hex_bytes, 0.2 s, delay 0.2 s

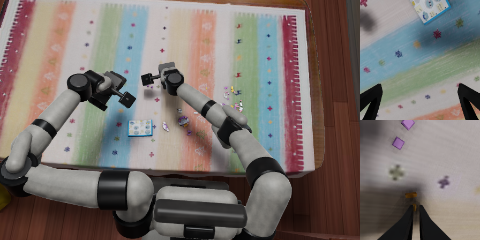R -51 1204 550, -9 97 23, -21 -25 95, 7. L -246 1037 406, 0 100 0, -53 0 -85, 89. Camera 1221, 0 96 29, 100 0 0

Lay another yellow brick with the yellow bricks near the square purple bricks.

7E881B7E47FA7F67FFE93800800800800800800002
